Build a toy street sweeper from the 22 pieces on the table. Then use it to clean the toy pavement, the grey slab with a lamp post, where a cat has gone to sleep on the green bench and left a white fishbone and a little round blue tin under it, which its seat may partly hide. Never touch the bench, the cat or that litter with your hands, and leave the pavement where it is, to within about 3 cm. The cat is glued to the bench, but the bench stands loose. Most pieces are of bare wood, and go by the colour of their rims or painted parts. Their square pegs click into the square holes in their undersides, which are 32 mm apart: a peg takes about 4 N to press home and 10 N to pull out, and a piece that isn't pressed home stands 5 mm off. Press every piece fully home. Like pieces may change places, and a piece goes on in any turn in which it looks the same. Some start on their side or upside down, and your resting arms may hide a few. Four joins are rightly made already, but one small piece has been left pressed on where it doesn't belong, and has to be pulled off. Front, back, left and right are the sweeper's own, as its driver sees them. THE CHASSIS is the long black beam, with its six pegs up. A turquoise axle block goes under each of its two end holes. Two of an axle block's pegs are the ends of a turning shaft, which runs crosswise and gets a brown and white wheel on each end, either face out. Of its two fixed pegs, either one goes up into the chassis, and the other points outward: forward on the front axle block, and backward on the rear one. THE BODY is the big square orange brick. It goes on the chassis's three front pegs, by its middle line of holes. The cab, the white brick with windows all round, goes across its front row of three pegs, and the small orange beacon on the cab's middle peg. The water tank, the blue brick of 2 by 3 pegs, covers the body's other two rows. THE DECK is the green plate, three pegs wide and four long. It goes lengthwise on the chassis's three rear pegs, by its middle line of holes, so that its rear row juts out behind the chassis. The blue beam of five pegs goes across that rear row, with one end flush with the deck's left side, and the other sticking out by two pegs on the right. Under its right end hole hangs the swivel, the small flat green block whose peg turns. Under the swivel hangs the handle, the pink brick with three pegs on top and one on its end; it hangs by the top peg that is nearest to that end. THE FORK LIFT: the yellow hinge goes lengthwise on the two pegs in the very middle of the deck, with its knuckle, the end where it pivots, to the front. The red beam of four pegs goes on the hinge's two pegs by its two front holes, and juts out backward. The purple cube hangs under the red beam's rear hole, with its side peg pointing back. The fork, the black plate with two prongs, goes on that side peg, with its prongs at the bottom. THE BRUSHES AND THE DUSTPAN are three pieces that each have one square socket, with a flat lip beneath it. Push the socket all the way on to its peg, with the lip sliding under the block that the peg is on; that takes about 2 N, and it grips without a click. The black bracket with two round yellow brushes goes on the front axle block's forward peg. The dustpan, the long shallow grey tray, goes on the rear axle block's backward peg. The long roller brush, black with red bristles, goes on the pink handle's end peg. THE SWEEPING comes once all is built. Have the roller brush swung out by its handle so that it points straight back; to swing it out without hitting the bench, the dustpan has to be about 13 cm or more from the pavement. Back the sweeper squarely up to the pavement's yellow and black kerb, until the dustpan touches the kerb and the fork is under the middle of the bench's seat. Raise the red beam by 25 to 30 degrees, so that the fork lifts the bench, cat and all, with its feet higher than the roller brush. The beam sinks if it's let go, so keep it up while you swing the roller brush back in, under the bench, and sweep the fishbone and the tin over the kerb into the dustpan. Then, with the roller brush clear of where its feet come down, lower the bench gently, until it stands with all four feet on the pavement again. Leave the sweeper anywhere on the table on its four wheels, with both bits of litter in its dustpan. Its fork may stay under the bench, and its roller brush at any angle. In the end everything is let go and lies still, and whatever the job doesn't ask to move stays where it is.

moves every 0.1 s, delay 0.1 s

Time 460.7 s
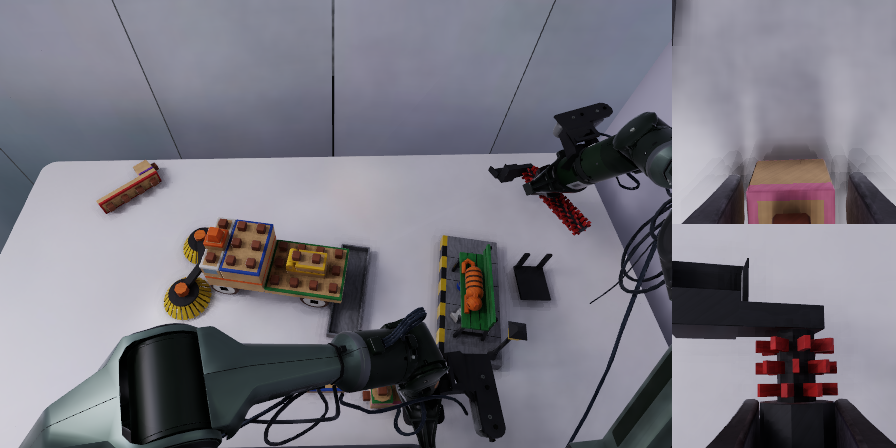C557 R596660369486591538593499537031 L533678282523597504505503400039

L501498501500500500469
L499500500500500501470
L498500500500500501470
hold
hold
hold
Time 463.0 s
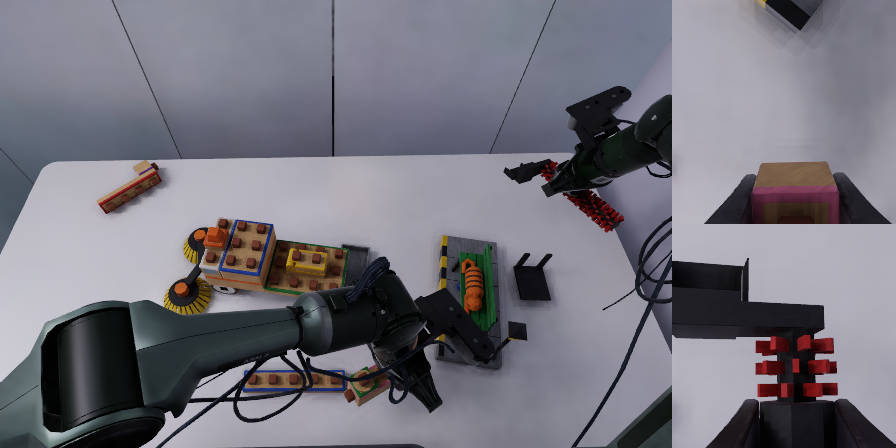C557 R597646360496593536589486544031 L522663288519598506555494417031

R477490480495497498490 L483494511497482501490
R473489479495498498490 L481494511497480501490
R478492482495498499490 L483495509498484501490
R476491481495498499490 L482495511497482501490
R472491479495498499490 L480495511497480501490
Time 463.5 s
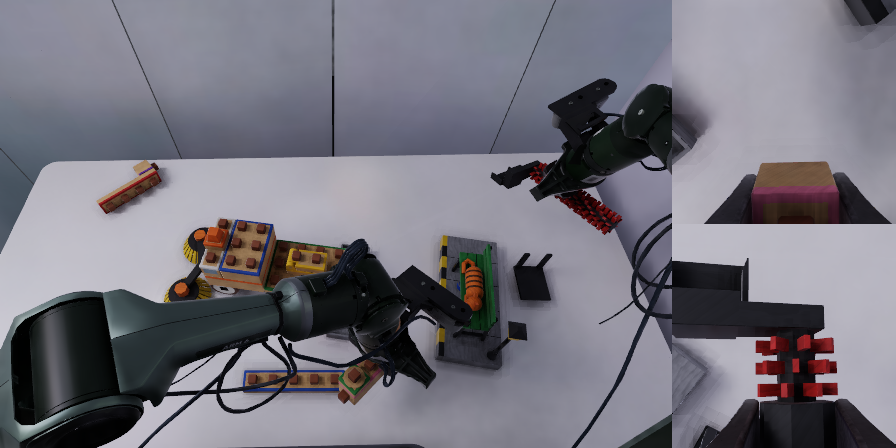C557 R588639354498594533586485548031 L517661291516598506573492433031

R478495482496499500490 L483496509498483501490
R474495481496499500490 L482496509497482501490
R471494478496499500490 L481496510497480501490
R477496482496500500490 L484497508498484501490
R475496480496499500490 L482497508498482501490
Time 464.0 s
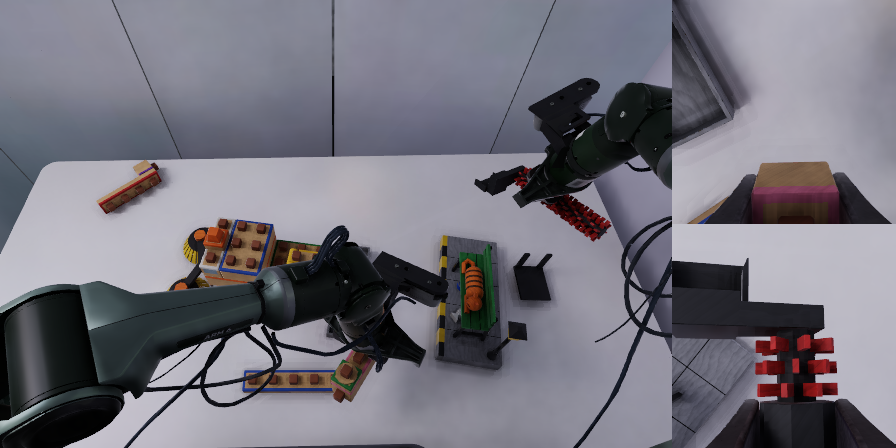C557 R579634347499595531585485550031 L511660293514599506587491452031

R472496477496499499490 L480497508497480501490
R478498481496499499490 L483497508498483501490
R476497479497500500490 L482497509498482501490
R473497476497500500490 L479497508497480502490
R479499479497500500490 L482497506498484501490
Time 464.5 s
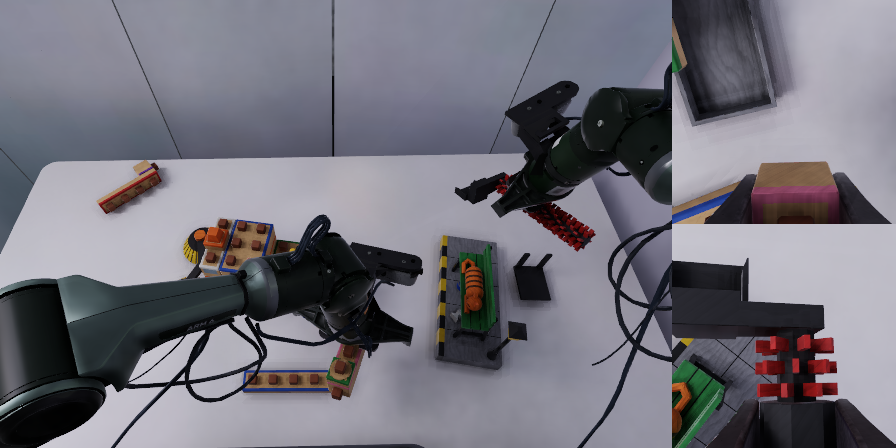C557 R569631340499596529584485551031 L506659295512599506596490473031

R477500477496499500490 L481498507498482501490
R474499474496499499490 L479498507498480501490
R480501479496500499490 L483498507498483501490
R478501476497500499490 L482499507498482501490
R476501473 L480499507498480501490
